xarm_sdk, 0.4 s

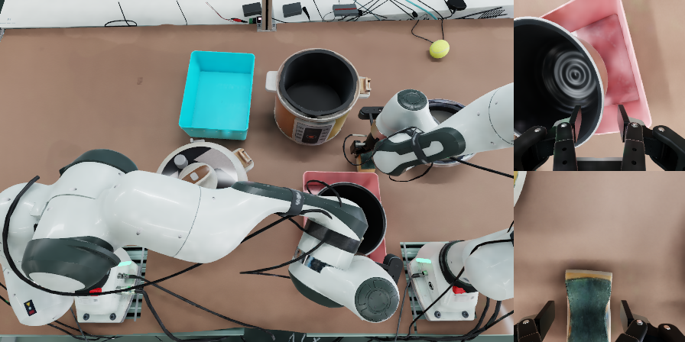R 368 -341 32, 0 0 -100, -1 -100 0, 75. L 15 -175 194, 24 -9 -97, -90 34 -26, 45. Camera -35 32 1047, 33 1 -94, -1 -100 -2
right.set_servo_cartesian([367.9, -340.5, 32.4, 180.0, -0.1, -0.7])
right.set_gripper_position(719)
left.set_servo_cartesian([15.1, -174.5, 193.8, -165.1, -0.2, -110.7])
left.set_gripper_position(429)

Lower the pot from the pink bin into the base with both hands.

right.set_servo_cartesian([345.7, -329.2, 147.2, 179.9, 0.2, 21.1])
right.set_gripper_position(648)
left.set_servo_cartesian([16.0, -172.5, 195.7, -164.9, -0.1, -110.8])
left.set_gripper_position(428)
